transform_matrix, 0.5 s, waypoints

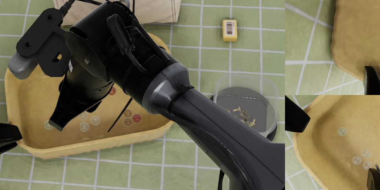R 347 88 98, 9 23 -97, 87 -49 -4, 7. L 299 186 65, 40 -71 -58, 28 -50 82, 13. Camera 14 -15 865, 40 2 -91, 4 -100 -1
right matrix: 0.488 0.868 0.091 0.347 0.837 -0.495 0.234 0.088 0.248 -0.038 -0.968 0.098; gripper: 0.007
left matrix: 0.874 0.281 0.398 0.299 0.487 -0.502 -0.715 0.186 -0.001 0.818 -0.575 0.065; gripper: 0.013

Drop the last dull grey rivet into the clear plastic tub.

right matrix: 0.821 0.565 0.082 0.353 0.559 -0.824 0.091 -0.082 0.119 -0.029 -0.992 0.099; gripper: 0.002
left matrix: 0.873 0.281 0.399 0.299 0.488 -0.502 -0.714 0.186 -0.001 0.818 -0.575 0.065; gripper: 0.011
